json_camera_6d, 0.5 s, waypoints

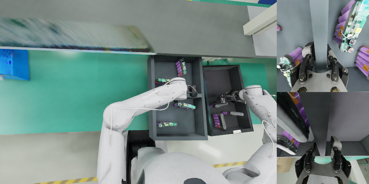R 733 43 1002, 6 13 99, -8 -99 14, 45. L 248 28 826, 24 16 96, 0 99 -17, 25. Camera 994, 12 -16 -98
{"right": {"position": [0.733, 0.043, 1.002], "rotation": [-0.995, 0.083, 0.047, -0.076, -0.988, 0.136], "gripper": 0.045}, "left": {"position": [0.248, 0.028, 0.826], "rotation": [0.971, -0.045, -0.234, 0.005, 0.985, -0.170], "gripper": 0.025}}

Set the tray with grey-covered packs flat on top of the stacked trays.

{"right": {"position": [0.730, 0.052, 1.030], "rotation": [-0.995, 0.088, 0.050, -0.080, -0.986, 0.145], "gripper": 0.000}, "left": {"position": [0.294, 0.029, 0.839], "rotation": [0.969, -0.039, -0.243, -0.001, 0.987, -0.161], "gripper": 0.000}}
